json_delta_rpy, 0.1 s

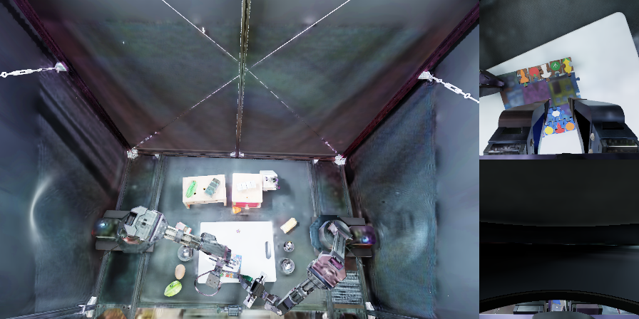R -189 -23 20, 53 78 -34, -83 56 -1, 0. L -142 51 41, -16 2 -99, 35 94 -4, 21. Camera -205 19 1252, 44 -2 -90, 2 -100 4

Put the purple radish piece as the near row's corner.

{"left": {"position": {"x": 30.2, "y": -14.8, "z": 0.5}, "rotation": {"roll": -0.1, "pitch": -0.6, "yaw": -7.5}, "grip": 0.35}}
